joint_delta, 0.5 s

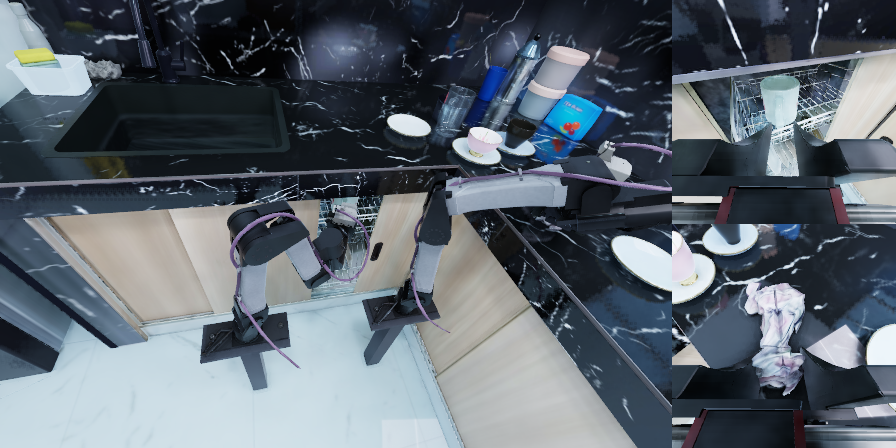R joints -121 79 108 -86 -63 -53, 0 -499 29, 64 -67 -38, -73 -69 -1, 55. L joints -70 97 25 85 -46 11, 249 -79 -187, 91 -38 16, -39 -92 -1, 33. Camera -331 150 416, 65 -24 -72, -22 -97 11

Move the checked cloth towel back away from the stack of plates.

R503504504490483488496 L500500500500500500501
